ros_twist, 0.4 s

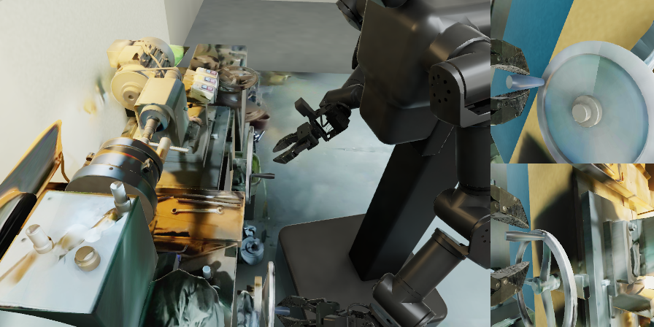R 236 -167 12, 74 -12 -66, -24 -97 -9, 53. L 325 297 -159, 75 -48 -45, -20 -82 53, 24. Camera 516 666 790, -15 -71 -68, -98 19 2

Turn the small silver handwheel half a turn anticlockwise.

right_twist: {linear: {x: 0.000, y: 0.000, z: 0.000}, angular: {x: 0.00, y: 0.00, z: 0.00}}
right_gripper: {position: 0.053}
left_twist: {linear: {x: -0.005, y: -0.030, z: 0.008}, angular: {x: -0.19, y: 0.00, z: 0.04}}
left_gripper: {position: 0.013}
